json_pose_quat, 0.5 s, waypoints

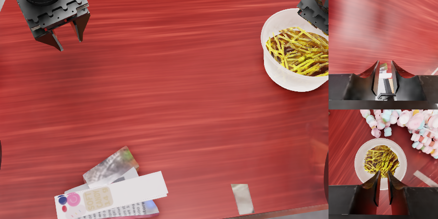R 516 -310 136, 51 -45 -73, -71 -70 -6, 15. L 464 95 155, 32 -5 -95, 40 -90 18, 26. Camera -1 2 690, 53 -7 -84, -3 -100 6
{"right": {"position": [0.516, -0.310, 0.136], "rotation": [0.116, 0.855, -0.366, 0.349], "gripper": 0.015}, "left": {"position": [0.464, 0.095, 0.155], "rotation": [0.059, 0.962, 0.219, 0.155], "gripper": 0.026}}

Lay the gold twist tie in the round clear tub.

{"done": true}
